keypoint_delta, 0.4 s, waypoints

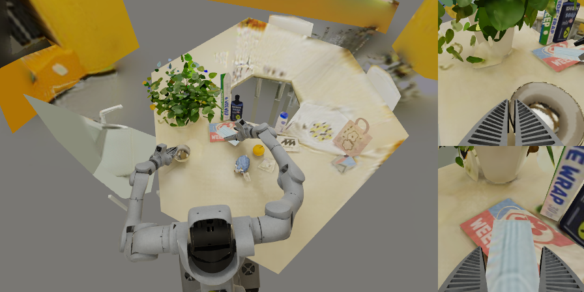R 50 1289 864, -54 72 44, 64 0 77, 98. L -300 1243 720, 31 60 73, 92 0 -39, 9. Camera 1325, -2 86 51, 100 2 0

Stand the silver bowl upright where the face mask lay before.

R552428443497499500495485513 L602498504512499493530498490
